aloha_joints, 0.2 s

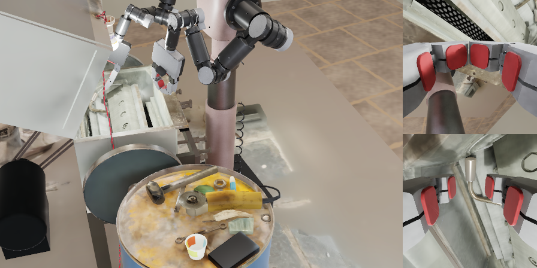R joints -65 101 -142 87 -11 -101 -11, 537 -277 61, 42 -11 -90, -76 49 -42, 56. L joints -124 -108 148 -112 -31 120 -107, 327 57 164, 5 -34 -94, 36 -87 34, 0. Torso joints 206. Base. Head -6 60. Camera 942 1856 1378, -32 -72 -61, -91 41 0
[-2.163, -1.892, 2.591, -1.957, -0.540, 2.100, -1.867, 0.00, -1.139, 1.770, -2.478, 1.526, -0.200, -1.766, -0.186, 0.53, 0.206, 0.000, 0.000, 0.000, -0.105, 1.047]

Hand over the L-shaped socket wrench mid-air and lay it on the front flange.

[-2.163, -1.892, 2.591, -1.957, -0.540, 2.100, -1.867, 0.00, -1.140, 1.767, -2.475, 1.512, -0.198, -1.750, -0.185, 0.53, 0.206, 0.000, 0.000, 0.000, -0.103, 1.047]
